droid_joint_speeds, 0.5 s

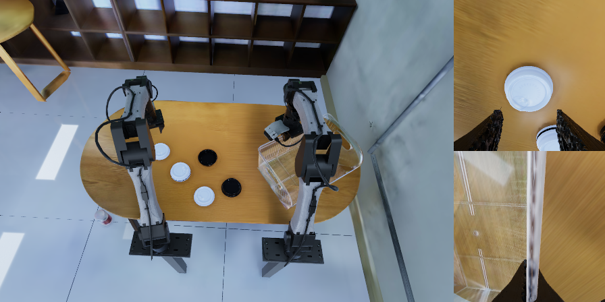R joints 3 119 112 -85 2 -120, 388 -211 149, -4 -3 -100, 84 53 -5, 3. L joints 12 127 115 -78 0 -11, 421 318 105, -1 -1 -100, 37 -93 0, 49. Camera -195 15 956, 54 0 -84, 4 -100 2

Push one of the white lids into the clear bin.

[0.01, 0.00, 0.01, -0.01, 0.00, 0.01, 1.00, 0.00, 0.00, 0.00, 0.00, 0.00, 0.00, 0.49]
